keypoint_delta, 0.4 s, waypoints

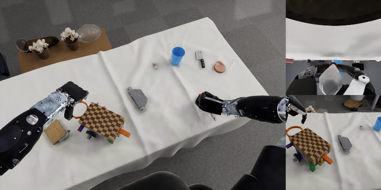R 275 751 372, -32 49 81, -93 0 -37, 13, tips 27 24 142, 16 59 139, 2 26 75, -14 30 76, -32 34 79. L -233 620 265, -16 98 7, 45 1 89, 72, tips -16 0 142, -7 94 137, 6 33 70, 22 35 69, 39 39 70. Camera 764, 1 89 45, 100 -1 0

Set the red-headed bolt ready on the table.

R501471495486498495510498505t500500500i500500500 L499500499506499508498501496t500501500i500499500r500500500
